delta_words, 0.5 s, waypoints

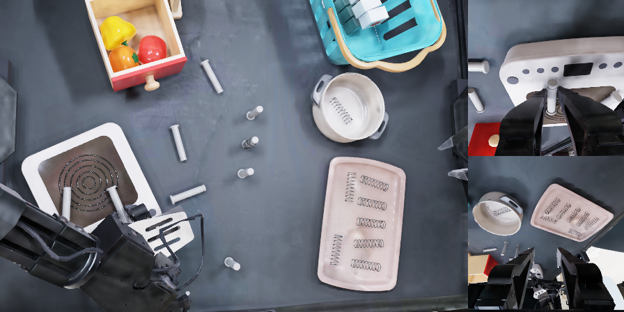R 440 540 60, -44 88 -15, 32 0 -95, 32. L -15 669 -18, -13 93 33, -92 1 -40, 10. Camera 715, 22 97 10, 98 -22 0

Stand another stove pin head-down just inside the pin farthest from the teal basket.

R right 0 close 1 L right 10 up 49 tipnear 5 ccw 3 tipright 5 close 10
